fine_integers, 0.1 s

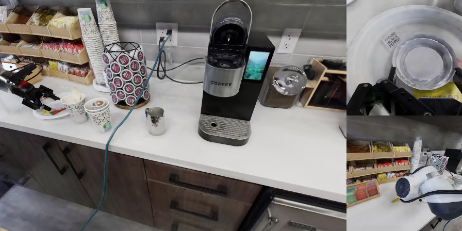R 570 193 16, 27 -72 -64, -94 -35 0, 83. Camera 78 -567 478, 76 24 -61, 29 -96 0
57019,19318,1613,20330,-14190,9482,8266

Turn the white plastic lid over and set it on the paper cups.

57054,19198,4272,19310,-15867,10185,4227
